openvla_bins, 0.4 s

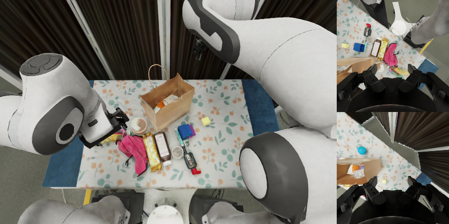R 157 -243 717, 1 40 92, 81 -54 22, 85. L -186 78 586, 10 49 86, -81 54 -22, 85. Camera 901, -2 -39 -92

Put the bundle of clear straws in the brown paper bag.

128 128 127 128 128 128 255 128 128 128 128 128 128 255
